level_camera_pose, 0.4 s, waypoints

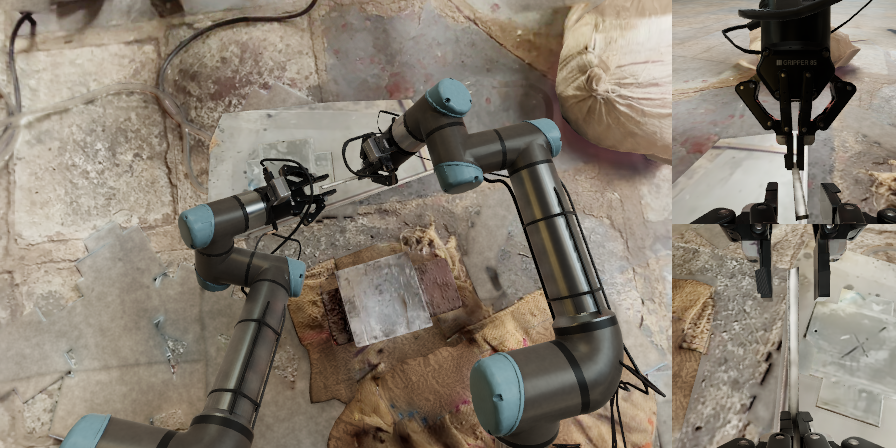R 62 1041 266, -46 86 -22, -42 1 91, 6. L -21 995 228, 77 51 37, 43 0 -90, 33. Camera 1202, 0 99 14, 100 0 0
R516760316454586478458501591006 L495749307577551537543500410033

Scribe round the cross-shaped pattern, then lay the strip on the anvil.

R516760316454586478458501591000 L495750307577552537543500410032
